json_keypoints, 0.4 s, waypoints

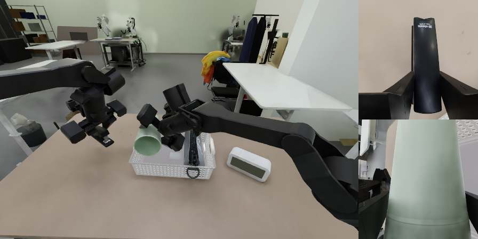R 447 107 130, 39 72 -58, 2 -63 -77, 75. L 450 281 137, 30 27 -91, 79 -60 9, 24. Camera 33 13 468, 83 -2 -56, -1 -100 1
{"right": {"points": [400.2, 20.5, 198.8, 446.5, 136.7, 166.7, 448.4, 76.4, 92.8]}, "left": {"points": [413.7, 248.6, 246.6, 467.6, 267.6, 138.8, 433.0, 294.0, 135.0]}}

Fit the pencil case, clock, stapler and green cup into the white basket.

{"right": {"points": [401.0, 21.6, 191.7, 449.0, 129.3, 148.7, 449.4, 81.6, 92.6]}, "left": {"points": [413.8, 248.5, 246.6, 459.5, 273.7, 137.8, 441.1, 287.8, 135.9]}}
